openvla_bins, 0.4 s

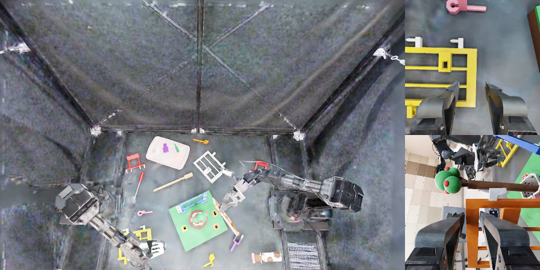R 77 308 983, -78 63 -5, 2 10 99, 18. L -246 497 1085, -8 19 98, 98 -17 11, 39. Camera 1249, 3 -44 -90

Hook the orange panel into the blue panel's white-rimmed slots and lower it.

115 126 125 82 127 156 0 128 128 128 128 128 128 155
